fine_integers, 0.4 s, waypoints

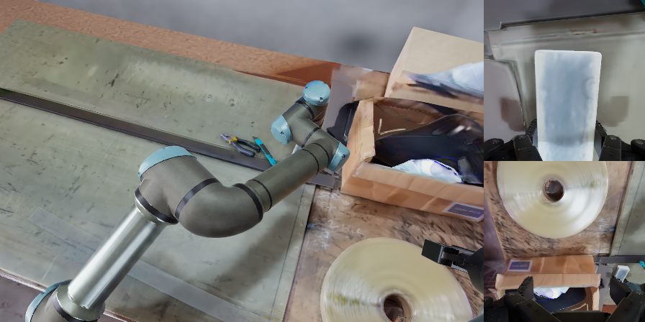R 373 -332 440, 49 -2 -87, 1 100 -2, 88. L 847 -36 22, 18 -2 -98, 12 99 0, 60. Camera 91 -27 1024, 51 16 -84, 30 -95 0
37336,-33247,43963,33,26269,-312,8760,84653,-3602,2208,1828,29580,-172,6008

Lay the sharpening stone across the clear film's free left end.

37337,-33247,43964,33,26269,-313,8760,84653,-3602,2808,1666,29575,-153,1947
